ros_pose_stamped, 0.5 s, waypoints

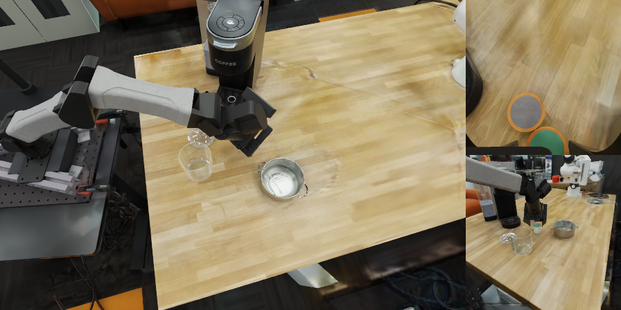R 608 -4 46, 52 40 -75, 60 -80 -1, 64. Camera 542 -358 664, 3 45 -89, 100 -7 -1
pose: {position: {x: 0.6080, y: -0.0036, z: 0.0462}, orientation: {x: -0.888, y: -0.297, z: -0.331, w: 0.116}}
gripper: {position: 0.0643}

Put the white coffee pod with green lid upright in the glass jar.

pose: {position: {x: 0.6090, y: -0.0076, z: 0.0455}, orientation: {x: -0.894, y: -0.286, z: -0.329, w: 0.106}}
gripper: {position: 0.0646}
